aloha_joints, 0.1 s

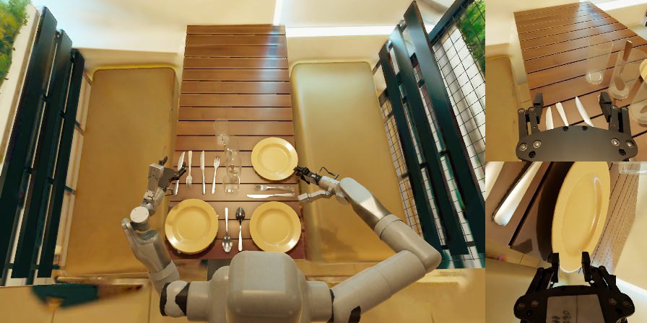R joints 86 63 -118 -89 -14 -20 1, 513 -197 67, 52 63 -57, 37 44 82, 28. L joints 3 14 -30 -125 -4 48 -47, 466 329 234, 94 -25 -25, -26 -96 -2, 70. Camera 68 54 1231, 39 0 -92, 4 -100 1
[0.060, 0.248, -0.524, -2.186, -0.064, 0.841, -0.815, 1.00, 1.493, 1.102, -2.055, -1.556, -0.252, -0.343, 0.009, 0.40]

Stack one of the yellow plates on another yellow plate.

[0.060, 0.248, -0.524, -2.186, -0.064, 0.841, -0.815, 1.00, 1.464, 1.064, -2.063, -1.525, -0.254, -0.327, -0.025, 0.37]
